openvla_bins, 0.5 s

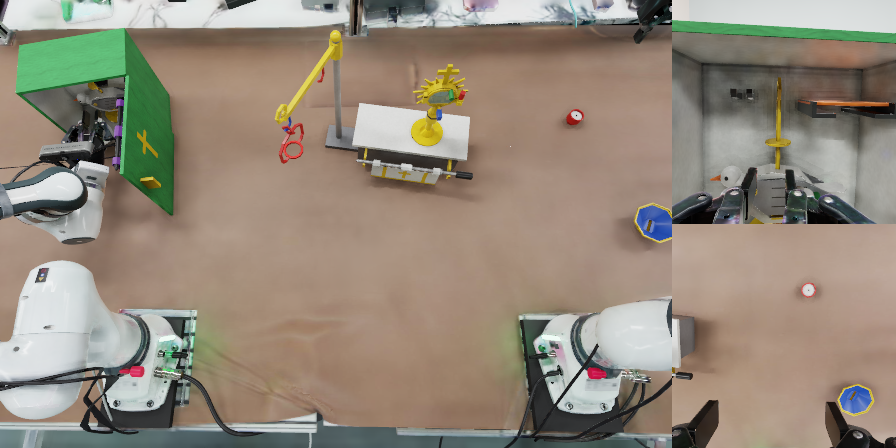R 623 -348 771, -2 41 91, 100 6 0, 85. L -648 -288 1074, -10 -95 31, 99 -10 -1, 24. Camera 1051, -2 -32 -95

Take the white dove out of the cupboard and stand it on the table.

128 128 128 128 128 128 255 127 118 131 128 128 128 73
